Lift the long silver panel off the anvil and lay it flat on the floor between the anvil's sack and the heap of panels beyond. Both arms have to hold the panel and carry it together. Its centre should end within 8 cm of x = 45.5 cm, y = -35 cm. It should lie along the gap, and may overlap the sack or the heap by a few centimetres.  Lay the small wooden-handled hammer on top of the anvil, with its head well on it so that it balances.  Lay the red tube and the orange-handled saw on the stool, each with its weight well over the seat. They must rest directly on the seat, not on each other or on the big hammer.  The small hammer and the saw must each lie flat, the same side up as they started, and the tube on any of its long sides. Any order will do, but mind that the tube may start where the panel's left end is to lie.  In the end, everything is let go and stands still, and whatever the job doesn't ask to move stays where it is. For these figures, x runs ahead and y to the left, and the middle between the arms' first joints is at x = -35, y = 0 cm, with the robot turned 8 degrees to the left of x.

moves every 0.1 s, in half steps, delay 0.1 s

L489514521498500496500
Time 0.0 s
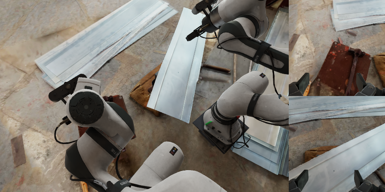C563 R559668419468588536576501565089e648620296 L442665317467587536576502566089e557618221

L477526540495500491500
L458544574492500484492
L449548587492498481492
L446554593490498480488
L448552591490500480495
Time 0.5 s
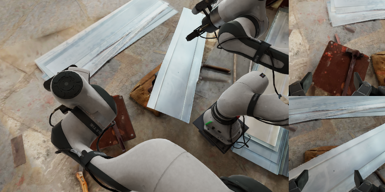C563 R559668419468588536576501565089e648620296 L434675331477593530575497566081e540602234

L448556591490498480491
L443564590490496480495
L447576583489496481492
L449582579488496483500
L454588570489494484495
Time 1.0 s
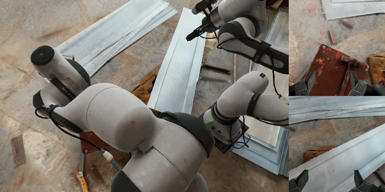C563 R559668419468588536576501565089e648620296 L421694353493598520572491569069e509592262

L457594565489492484500
L459600557490492487500
L460602552489492489500
L462606546487490490500
L463610542489490491500
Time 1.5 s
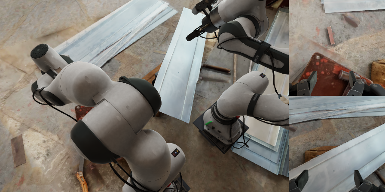C563 R559668419468588536576501565089e648620296 L410723369505599509565490575066e484603289

L464612538488490493500
L463612535488490493500
L466614532488490493500
L467614530488490493500
L467614530489490494500
